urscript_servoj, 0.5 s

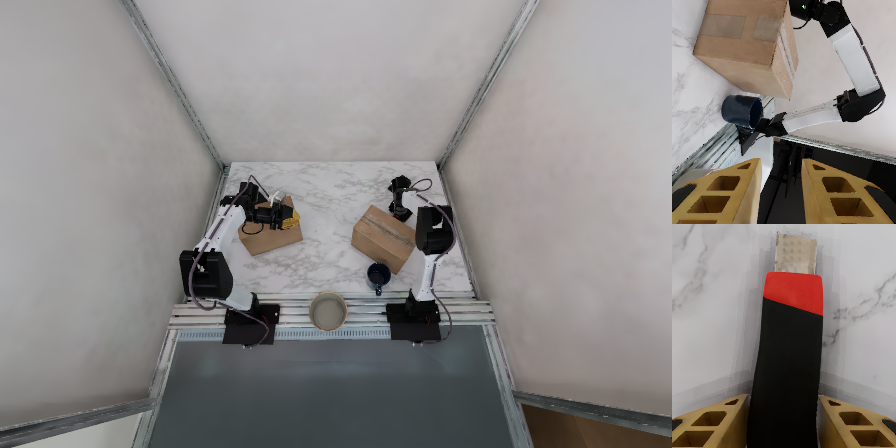R joints 5 119 81 -38 15 48, 439 -316 16, 25 -24 -94, -71 -70 -1, 37. L joints -2 88 70 -59 74 -16, 278 128 246, 1 -96 -26, 6 -26 96, 22. Camera -157 1 984, 49 -1 -87, -1 -100 1
servoj([0.0869, 2.0853, 1.4215, -0.6602, 0.2592, 0.8330]) # right
rq_move(154) # right
servoj([-0.0319, 1.5440, 1.2130, -1.0312, 1.2856, -0.2726]) # left
rq_move(195) # left

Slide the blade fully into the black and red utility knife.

servoj([0.0869, 2.0852, 1.4166, -0.6739, 0.2581, 0.8330]) # right
rq_move(86) # right
rq_move(193) # left
